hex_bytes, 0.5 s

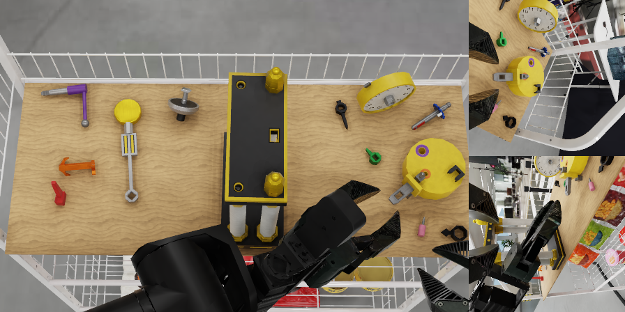R 228 837 185, -72 34 61, -65 -1 -76, 28. L 198 952 290, 69 50 53, 60 2 -80, 34. Camera 1025, 0 94 35, 100 0 0

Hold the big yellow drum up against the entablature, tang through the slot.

800800800800800800B347E37F28858117EF7B9A22
